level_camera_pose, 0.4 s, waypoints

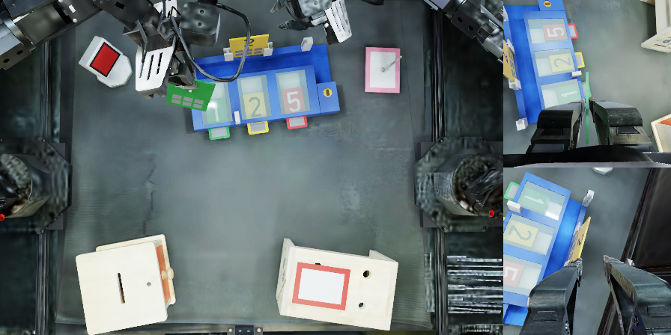R 63 651 291, -70 71 -8, -40 -30 87, 21. L -87 637 172, 45 84 -31, -9 -30 -95, 2. Camera 853, 2 100 5, 100 -2 0
R516663323430571492460470587021 L478659293545584469491470405002

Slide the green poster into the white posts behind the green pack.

R516663323430571492460470587022 L481663316565576505511497401000
